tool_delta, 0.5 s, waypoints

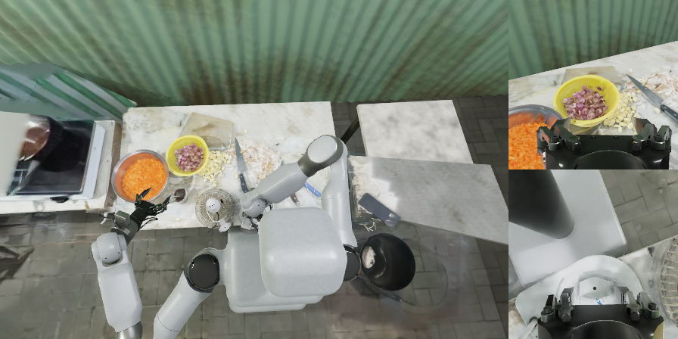R -24 1279 160, -1 100 -7, -95 1 30, 55. L -404 1034 241, 28 57 77, 94 1 -35, 88. Camera 1308, -1 95 31, 100 1 0

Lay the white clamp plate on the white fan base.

R500501501500500500515
